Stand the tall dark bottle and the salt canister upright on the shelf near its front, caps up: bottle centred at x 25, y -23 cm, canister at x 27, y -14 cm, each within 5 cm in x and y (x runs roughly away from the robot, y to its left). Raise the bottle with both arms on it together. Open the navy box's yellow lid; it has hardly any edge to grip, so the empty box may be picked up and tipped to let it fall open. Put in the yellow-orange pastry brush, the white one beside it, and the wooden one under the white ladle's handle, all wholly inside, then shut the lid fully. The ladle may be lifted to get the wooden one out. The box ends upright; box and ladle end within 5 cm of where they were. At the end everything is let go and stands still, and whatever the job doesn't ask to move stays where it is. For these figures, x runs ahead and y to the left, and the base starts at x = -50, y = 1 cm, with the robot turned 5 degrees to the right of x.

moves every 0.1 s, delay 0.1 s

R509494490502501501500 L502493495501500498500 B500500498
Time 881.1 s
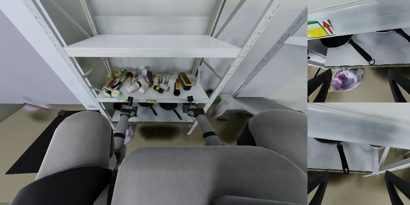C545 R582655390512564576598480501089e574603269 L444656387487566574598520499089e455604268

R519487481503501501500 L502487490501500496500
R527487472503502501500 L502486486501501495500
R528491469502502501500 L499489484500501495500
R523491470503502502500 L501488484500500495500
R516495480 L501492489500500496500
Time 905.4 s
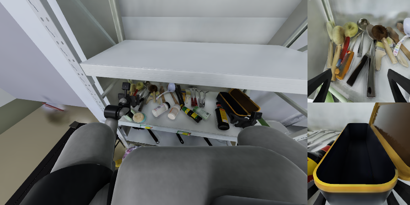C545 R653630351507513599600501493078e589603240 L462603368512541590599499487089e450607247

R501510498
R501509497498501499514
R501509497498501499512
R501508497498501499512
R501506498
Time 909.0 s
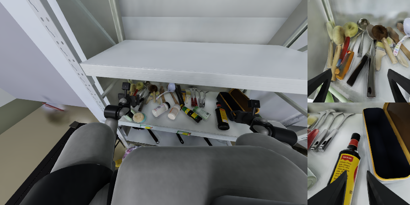C545 R631616345511553584599502485031e587602231 L463603368513541590599499487089e450607247

R475492531497503500500
R477493530497503500500
R476494529497503500500
R486493519
R487494519498502500500
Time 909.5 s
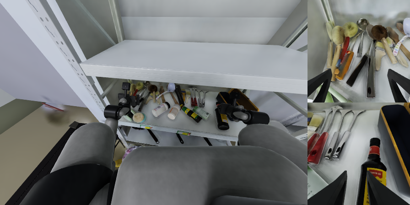C545 R617615358512558580598503483031e586604245 L462603368512541590599499487089e450607247

R483497523496503500500
R473496531496503501500
R477493530497504500500
R477496529496504500500
R476496529496503500500
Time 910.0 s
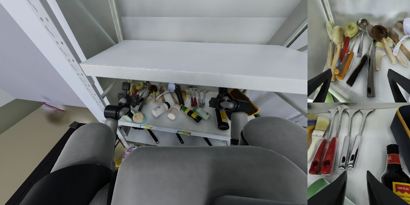C545 R607617369517566574597502476031e581604259 L462603368512541590599499487089e450607247

R486495519e479499527
R486494519498502500500e475498528
R479497523497503502500
R472495531496503502500
R473494531496503501500
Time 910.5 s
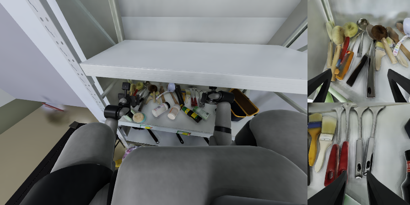C545 R597618379518571568596502472031e570602274 L462603368512541590599499487089e450607247

R475495530496503501500
R474496529496503501500e466483535
R483494519e472488523
R477498520499501502500
R479506522497502501500
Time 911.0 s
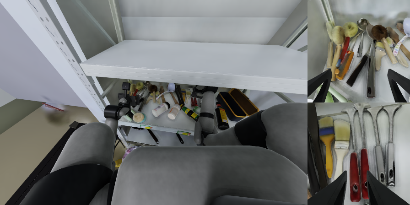C545 R587618390520576562595501467031e557596288 L462603368512541590599499487089e450607247

R477508525496502501500
R486499518e478483518
R495501510e481491509
R496509505
R499514502500501500500
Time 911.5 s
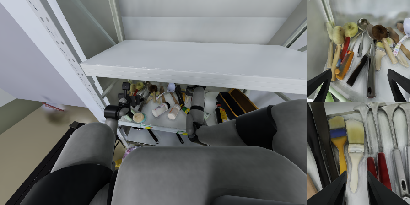C546 R579617397521578560594500466031e549586293 L462598368513541590599499487089e449602246

R501516499
R501512500
R502508501e489497502
R502507500e487496503
R497507501
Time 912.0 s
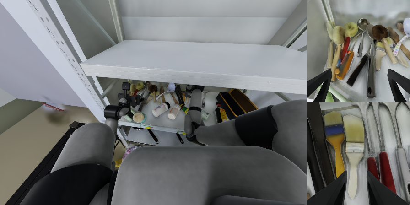C546 R580623397522578558594499465031e547586293 L462598368513541590599499487089e449602246

R497508501
R501508500
R502505499
R502501500e495497502
Re495497502
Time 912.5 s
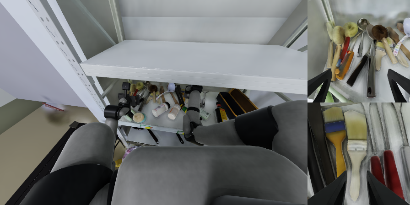C546 R579626397522578558594500466031e545586293 L462598368513541590599499487089e449602246

hold
R500498501
R500498501
R500498501
hold
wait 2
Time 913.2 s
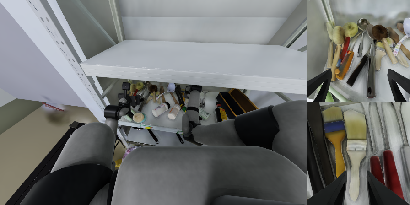C546 R579626397522578558594500465031e543585293 L462598368513541590599499487089e449602246

R501501501499502500500
R501503502499504500500
R499505502
R499504502
R501503501
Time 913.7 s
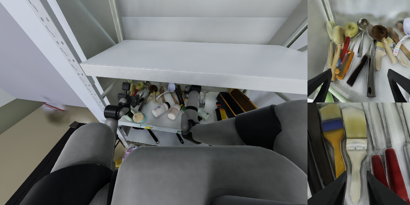C546 R578628398522579558593501463031e542584294 L462598368513541590599499487089e449602246

R502506499
R501506499e494498501
R501506499e494498501
R498507500
R497508500
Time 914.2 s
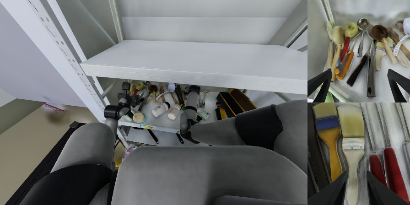C546 R579631397524579557592499462031e541584294 L462598368513541590599499487089e449602246

R500509500
R500507500
R500507499
R500503501
R500506500
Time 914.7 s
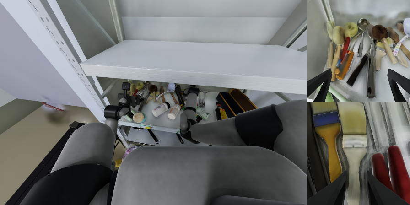C546 R579634397524579557593499462031e541584294 L462598368513541590599499487089e449602246

R500506500
R500505500
R500506499
R500507499
R500500500500500500500
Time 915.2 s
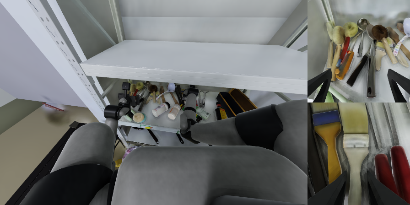C546 R579635398524578558593500462031e541583294 L462598368513541590599499487089e449602246

R500500500
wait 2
R500500500500500500492
R500499499500500500492
R501500499500500500491
hold
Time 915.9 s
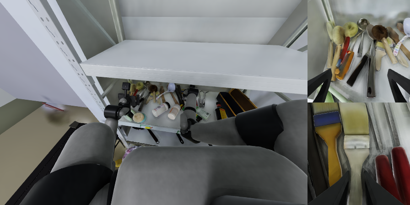C546 R579635398524578558593500462021e541583295 L462598368513541590599499487089e449602246

R500500499500500500494
hold
R500500499499500500492
R499500499499500500493
R499498500500500500482
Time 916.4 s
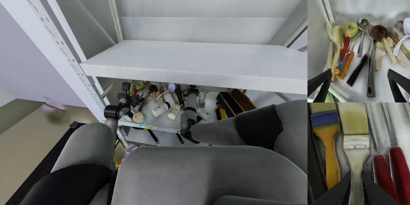C546 R580635398524578558592500462018e541584294 L462598368513541590599499487089e449602246

R500496500500500500482
R499491500500500500483
R499484500e494497501
R498473500
R496465499
